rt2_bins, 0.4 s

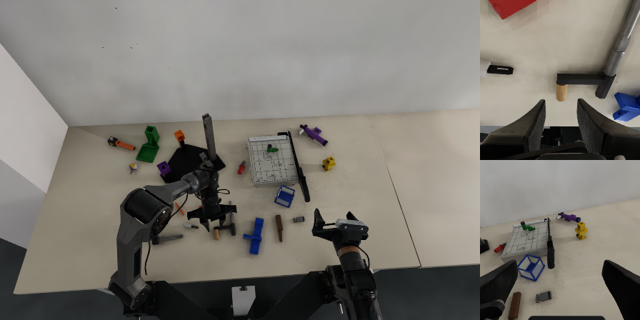R 175 -304 149, 94 -2 -34, -9 -98 -18, 99. L 206 72 18, -40 -5 -92, 8 -100 2, 36. Camera -130 5 992, 53 -3 -85, -6 -100 0

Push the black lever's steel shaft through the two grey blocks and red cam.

0 128 128 128 128 128 128 0 122 125 116 128 126 126 164
